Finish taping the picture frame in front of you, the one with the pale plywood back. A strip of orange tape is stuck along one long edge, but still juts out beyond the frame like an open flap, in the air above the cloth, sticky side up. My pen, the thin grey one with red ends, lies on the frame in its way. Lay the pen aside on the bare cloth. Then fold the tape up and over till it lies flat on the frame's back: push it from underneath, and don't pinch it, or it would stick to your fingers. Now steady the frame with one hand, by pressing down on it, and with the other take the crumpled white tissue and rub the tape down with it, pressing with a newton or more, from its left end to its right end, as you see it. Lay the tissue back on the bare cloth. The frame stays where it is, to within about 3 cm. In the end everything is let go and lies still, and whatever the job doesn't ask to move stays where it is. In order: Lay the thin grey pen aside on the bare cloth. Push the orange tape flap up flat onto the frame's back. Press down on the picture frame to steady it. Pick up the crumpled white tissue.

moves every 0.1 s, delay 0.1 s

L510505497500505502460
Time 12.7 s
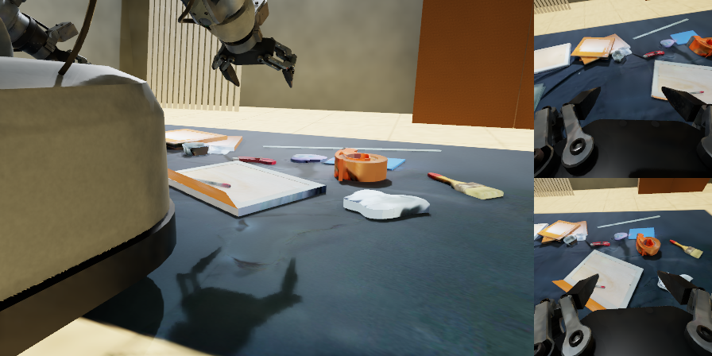C515 R500507445527559576594500467102e458430306 L403508494546559567582502442101e316431377

L520509494499511503460
L528513492498515504460
L530515491499516505460
L521510494500511503467
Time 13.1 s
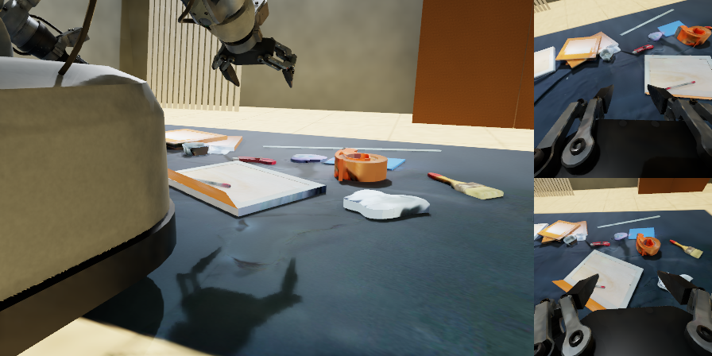C515 R500507445527559576594500467102e458430306 L411512491553562558571504430054e313434384

L521510494499511503480
L527514491498515505493
L522509495499511503500
L522510495500511503500
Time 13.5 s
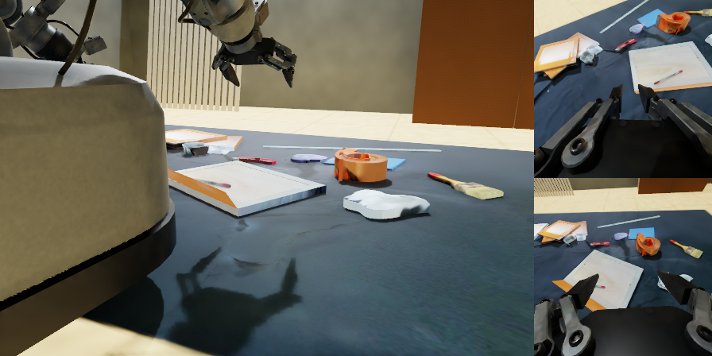C515 R500507445527559576594500467102e458430306 L421516488559566546557506418028e312439395

L527515491499515505500
L521510495499511503500
L521509496499511503500
L526514491499515505500
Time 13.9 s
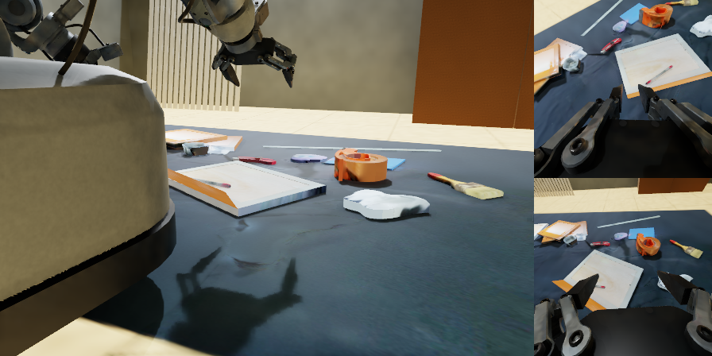C515 R500507445527559576594500467102e458430306 L430521485563570535542507409028e312444406

L521509496500511503500
L521510495499511503500
L526515491499515505500
L521510497500511503500
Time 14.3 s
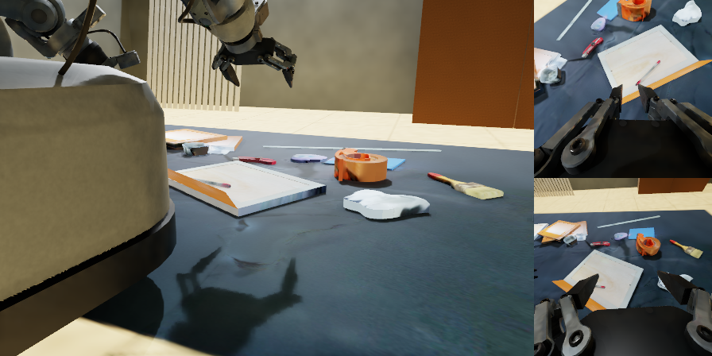C515 R500507445527559576594500467102e458430306 L440526481564574521523507403028e316448418

L521510496499511504500
L525515492499515505500
L521509497500511503500
L521511496500511503500
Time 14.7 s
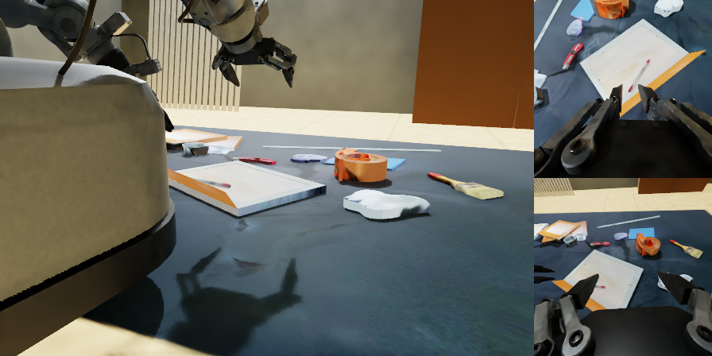C515 R500507445527559576594500467102e458430306 L450530478563577509505507400028e323453431

L527515491499515505500
L522509496499510503500
L519513498499511503500
L520522493499516506500
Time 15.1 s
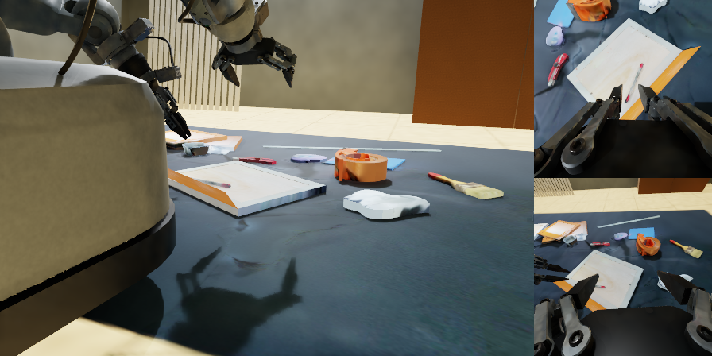C515 R500507445527559576594500467102e458430306 L458535475560580497488505401028e332456442

L520525496500517505500
L514524498499514504500e531504521
L506524500499511505500e526503514
L505518500499508503500
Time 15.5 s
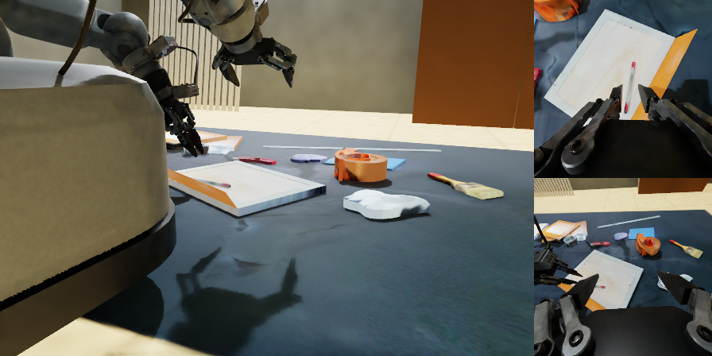C515 R500507445527559576594500467102e458430306 L464543472553583484467503405028e342457452

L502515501500506503500
L500514500500505503500
L502510499500505501500
L501509501500504501500
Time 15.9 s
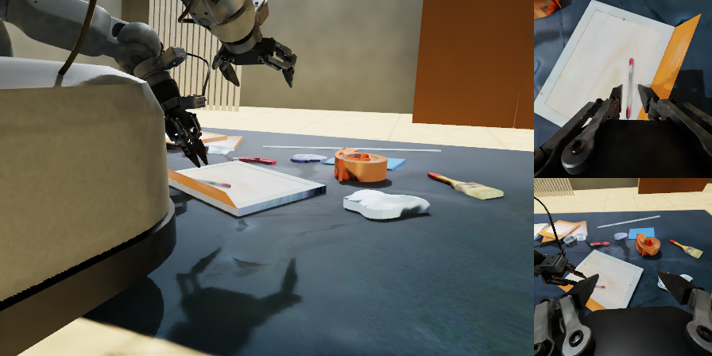C515 R500507445527559576594500467102e458430306 L466550471548585478457500410028e349458456

L500509501500503502500
L501508500500504501500
L501507499499504501500
L500506501
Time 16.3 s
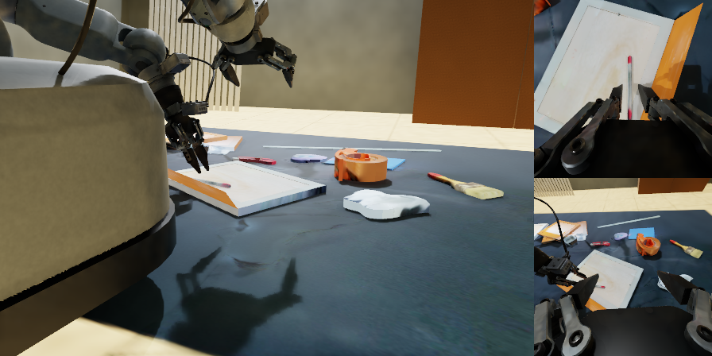C515 R500507445527559576594500467102e458430306 L466553471545586475452499412028e352458458

L501503502
hold
hold
hold
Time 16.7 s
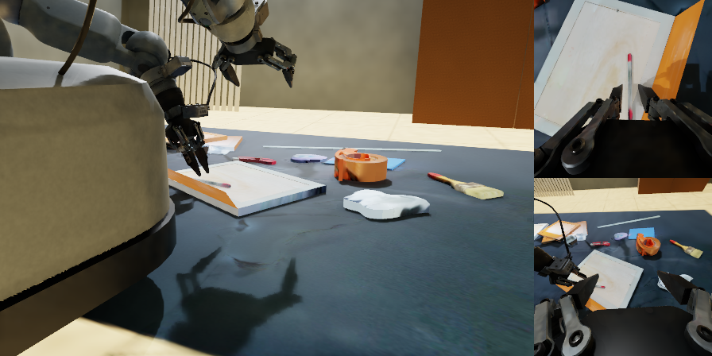C515 R500507445527559576594500467102e458430306 L466554471544586474451499413028e354458459

hold
L500503500
L500506499
L499506500
L499506500
L500507500
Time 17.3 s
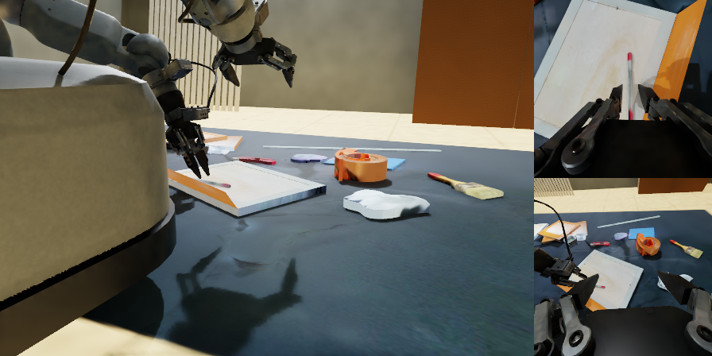C515 R500507445527559576594500467102e458430306 L466556471544586474451499413028e355458459

L500506499
L500506500
L500507500
L500506500
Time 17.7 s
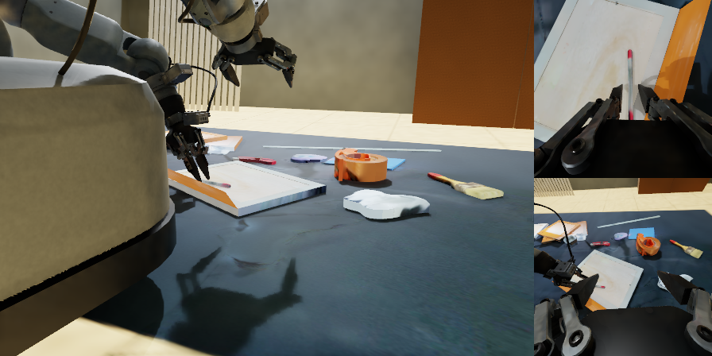C515 R500507445527559576594500467102e458430306 L467558471544586474451499413028e356458458

L499506500
L499507501
L500500500
L500500500500500500500
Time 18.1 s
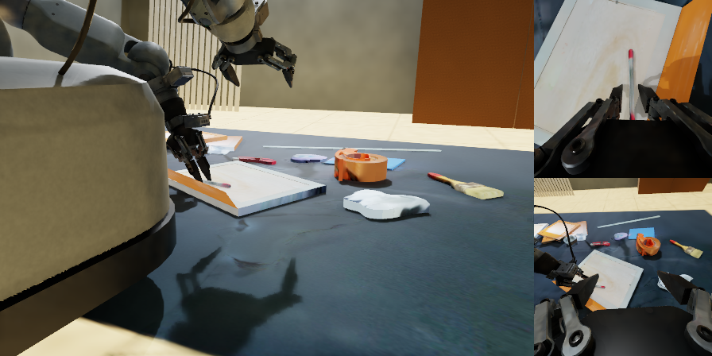C515 R500507445527559576594500467102e458430306 L467559471545585474451499413028e357458458

hold
hold
L499500500500500500492
L499499500500500500492
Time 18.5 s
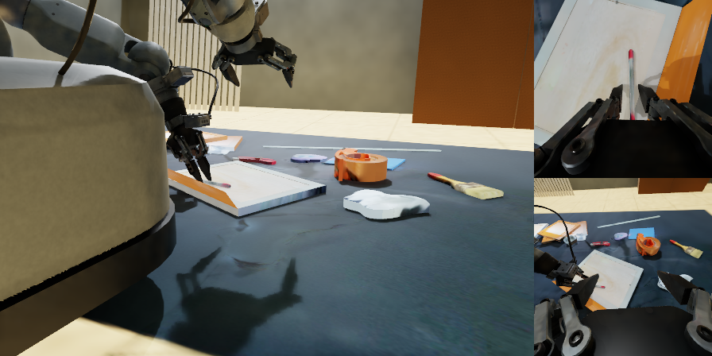C515 R500507445527559576594500467102e458430306 L467559471545585474451499413027e357459458

L499499500500500500474
L499500500500500500478
L499500500500500500489
L499500500500500500492
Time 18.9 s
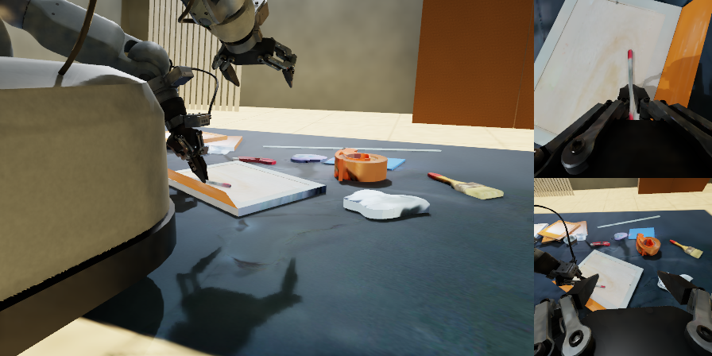C515 R500507445527559576594500467102e458430306 L467559471545585474451499413008e356458458

L499500500500500500492
L500500499500500500492
L500495499
L500489500
L500479500
L501471500
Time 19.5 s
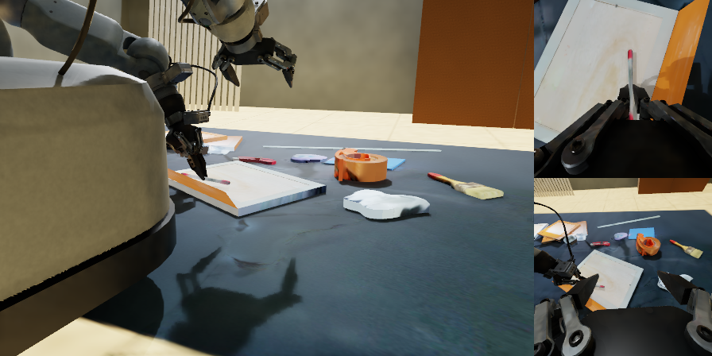C515 R500507445527559576594500467102e458430306 L467556471545586474451499413008e355458459

L503479501
L503492501
hold
hold
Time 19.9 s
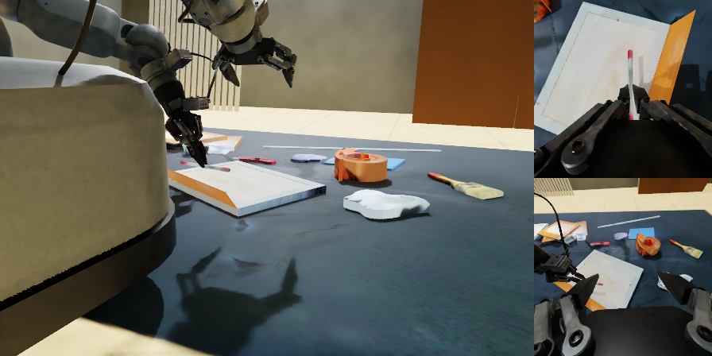C515 R500507445527559576594500467102e458430306 L467550470545585474451499413008e352457459

L492499513500493500492
L483499526500487501492
L485501520500491501492
L487499518500491500492
L484498523500487499492
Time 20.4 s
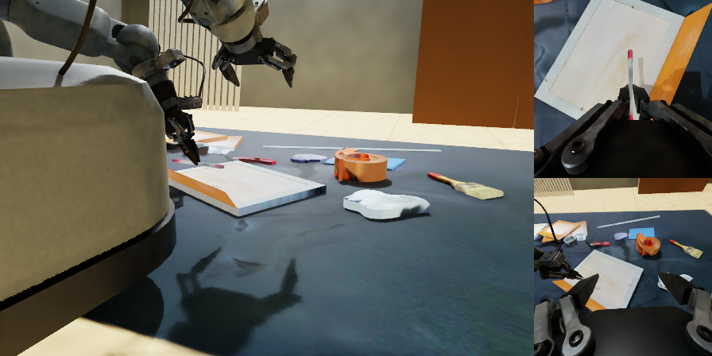C515 R500507445527559576594500467102e458430306 L462550478547586480462499407008e348457458

L482501524500488500492
L483500523500488501492
L483499526500486500492
L483500523500489500492
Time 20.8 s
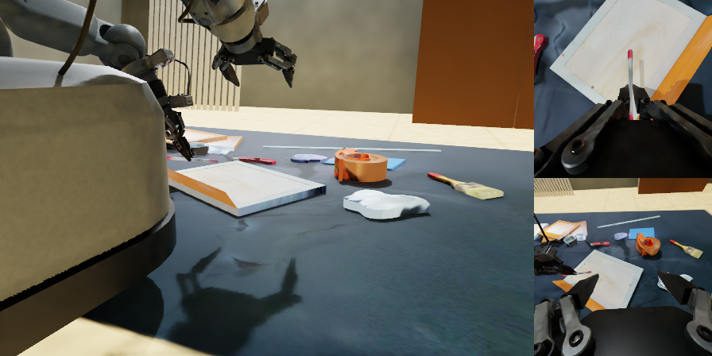C515 R500507445527559576594500467102e458430306 L456550488550586489480499402008e343457454

L482500523500489500492
L482499527500486500492
L482500524500488501492e495503487
L483500523500488500492e497503487
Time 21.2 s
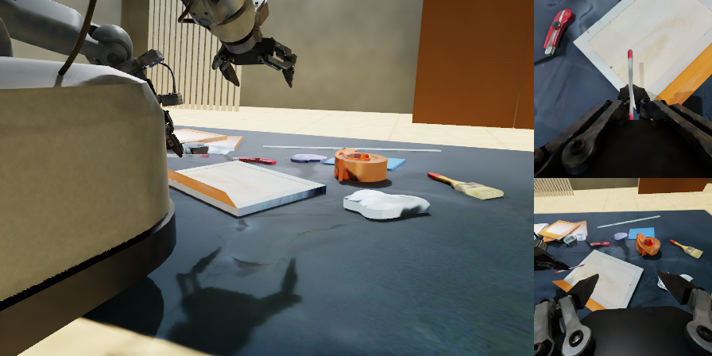C515 R500507445527559576594500467102e458430306 L448550499551586498497499400008e339456451

L483499526500486500492
L483500522500489500492
L484500523500488500492
L480502527500485500492
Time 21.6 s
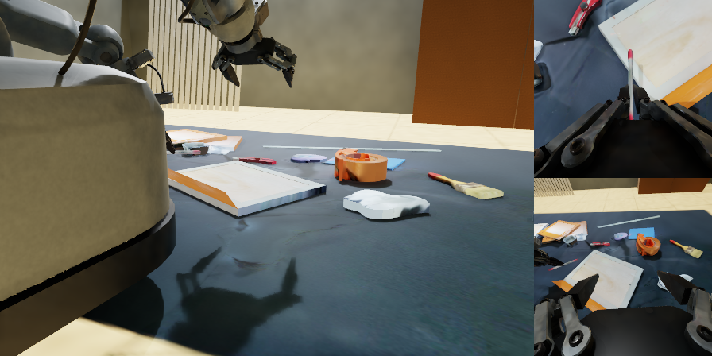C515 R500507445527559576594500467102e458430306 L441549509551586506515499401008e337457447

L485502520500489500492
L488512514500494500492
L491521513500496500492
L490526512
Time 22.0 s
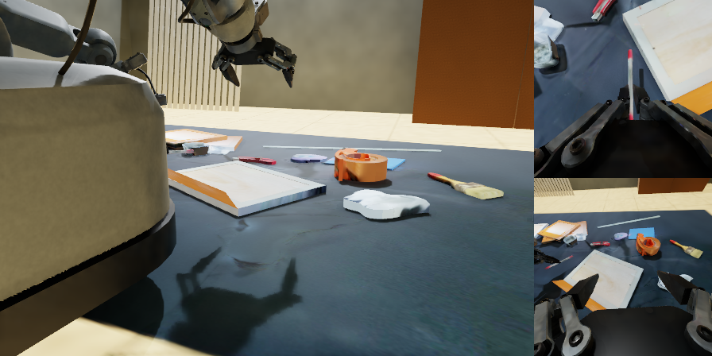C515 R500507445527559576594500467102e458430306 L435552517550586513527499404008e338458445

L493526510
L497520505
L499515501
L501507500500500500519
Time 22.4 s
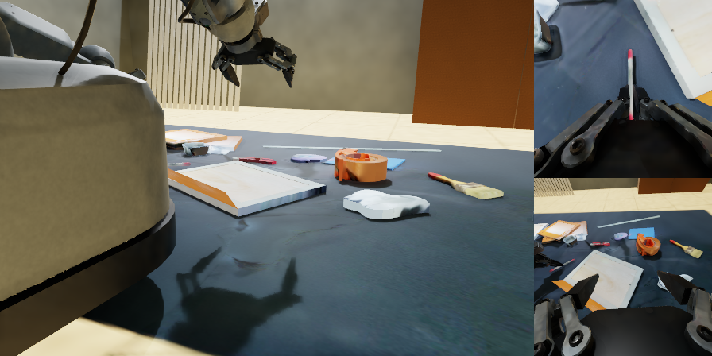C515 R500507445527559576594500467102e458430306 L433561520549586514529499404008e341459446

L501502501500500500519e505503498
L502500501500500500515e505502497
L502500500500500500505
hold
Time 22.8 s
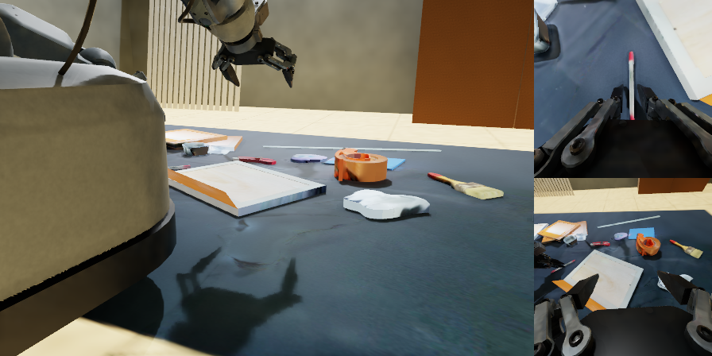C515 R500507445527559576594500467102e458430306 L433562520549586514529499404025e343460446

hold
hold
L500490499500500498500
L499479499500500497500
L496473499502500494500
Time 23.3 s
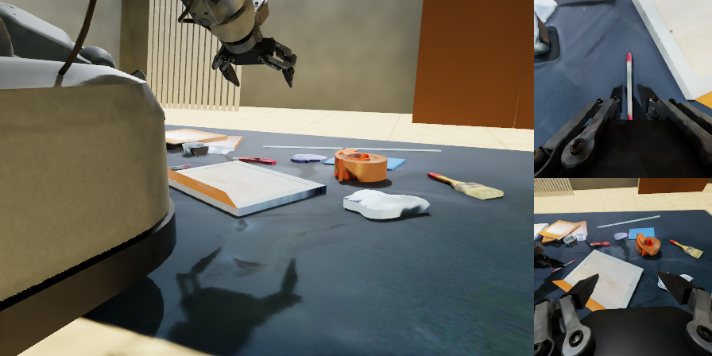C515 R500507445527559576594500467102e458430306 L433561519550586514529499404026e342460445

L497471499504500491500
L496485498502500494500
L498495500
L500498501
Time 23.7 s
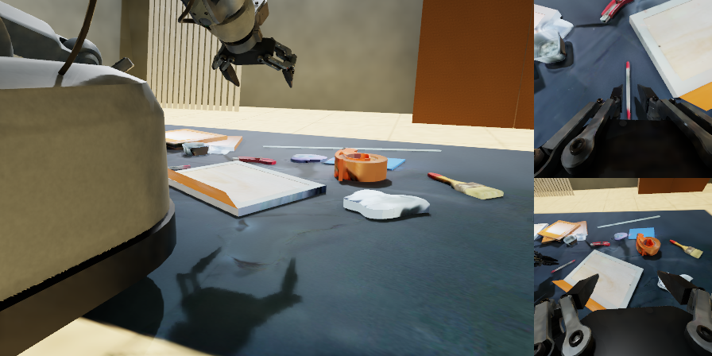C515 R500507445527559576594500467102e458430306 L432552519557580516529498404026e335458440

hold
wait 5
L494501487501498499473
L488501473501495497473
L487504468500495497484
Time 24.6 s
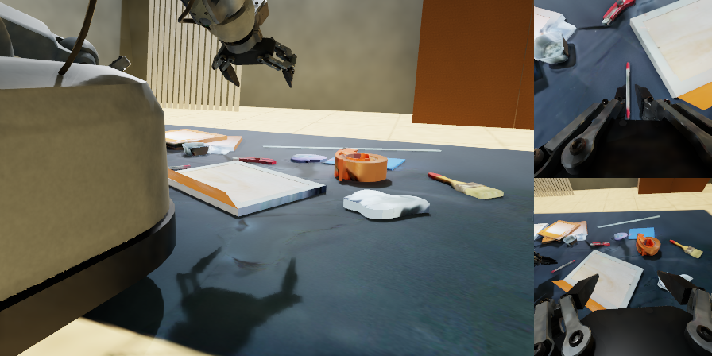C515 R500507445527559576594500467102e458430306 L431551518558579518530500405016e334458439

L488503469501495496500
L489500469502495495500
L485503463501495496500
L490502475500496498500
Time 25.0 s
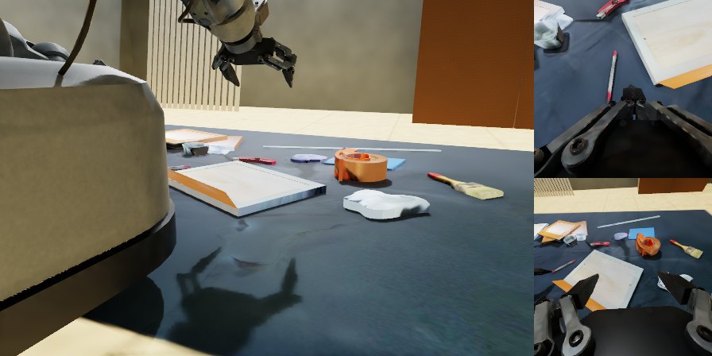C515 R500507445527559576594500467102e458430306 L425552504561575525538500407000e327456422

L495502474500496498500
L498500471502495496500
L497504464500495496500
L504505466500497498500
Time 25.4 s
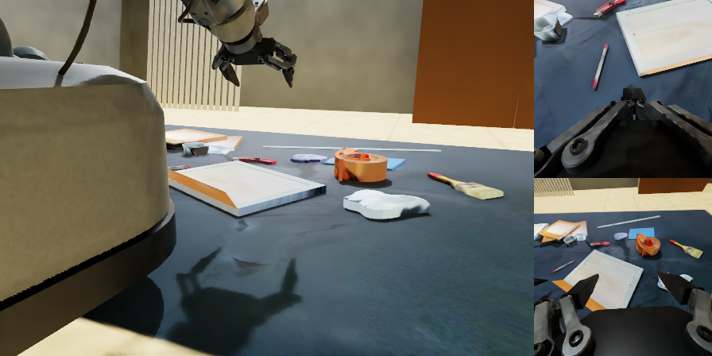C515 R500507445527559576594500467102e458430306 L422553492563572530543499410000e324453410

L514503469
L514501478
L517502480
L521503479
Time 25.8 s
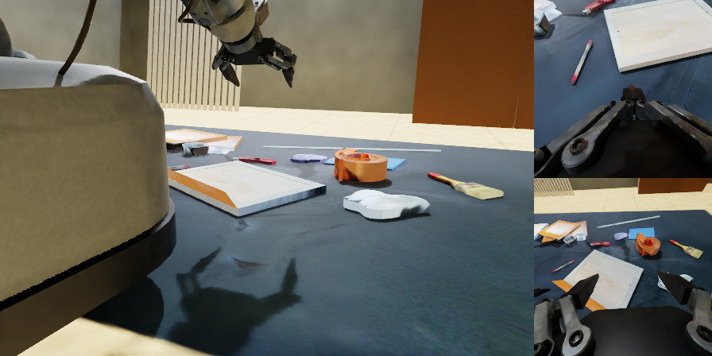C515 R500507445527559576594500467102e458430306 L426554482563571531545499411000e325452402

L518502480
L516500494
L518499507
L524495511e508509516
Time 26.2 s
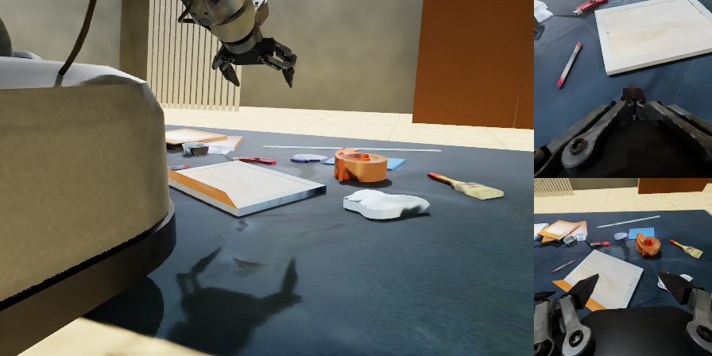C515 R500507445527559576594500467102e458430306 L433555477563571531545499411000e328453401

L520494514e506508519
L517494515
L518494515
L519499515
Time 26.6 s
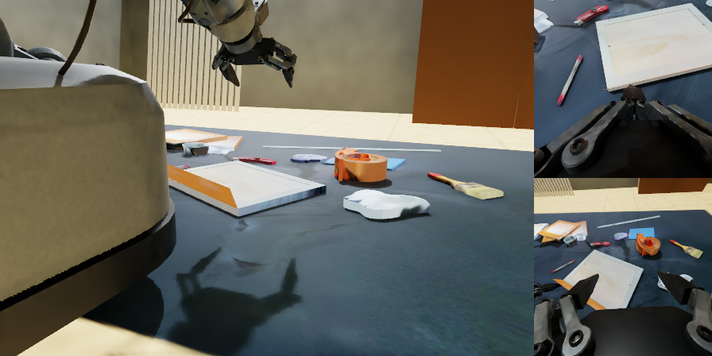C515 R500507445527559576594500467102e458430306 L440552483563571531545499411000e332457407

L519503515
L515509512e511508519
L512512509e509506519
L507514506
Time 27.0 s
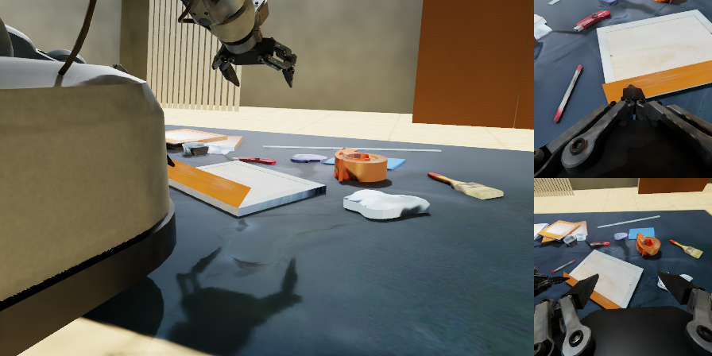C515 R500507445527559576594500467102e458430306 L447554488563571531545499411000e336460412

L504514504
L503510501
L502506500
L501500500e496499508
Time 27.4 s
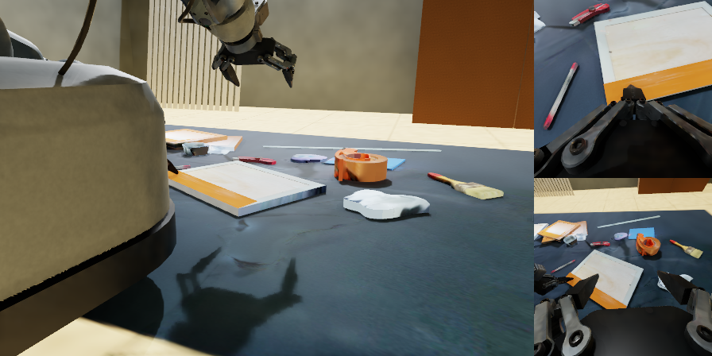C515 R500507445527559576594500467102e458430306 L448558489563571531545499411000e338461415

L502496501e494498509
L506484505
L513473510
L512478509
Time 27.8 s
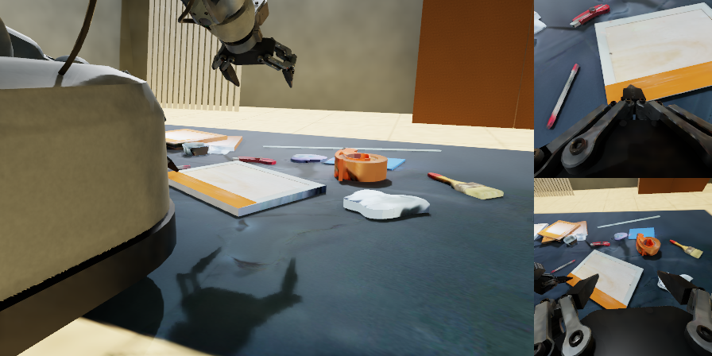C515 R500507445527559576594500467102e458430306 L449555490562572531545499411000e337460417

L505490505
L500500501
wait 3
R508506500498495499500 L508501506499505502500
R516512500497489499500 L517501513499511504500
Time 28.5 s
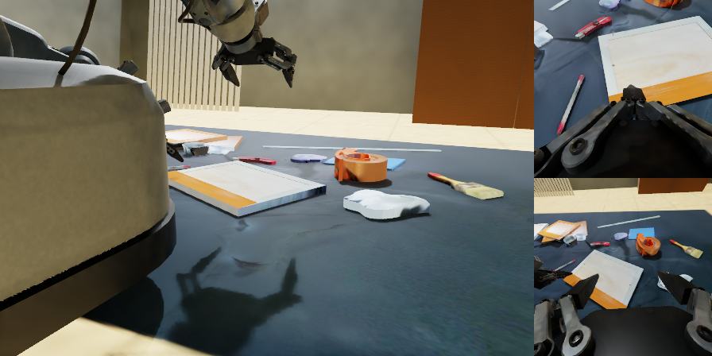C515 R500508445525559576595500469102e460430306 L452551491563572529544499410000e338461420

R528517499496485497500 L522498523501514505500
R532520499494483496500 L523499524500515506500
R534521499494482496500 L524500523500515506500
R534521500494482497500 L524499524501515505500
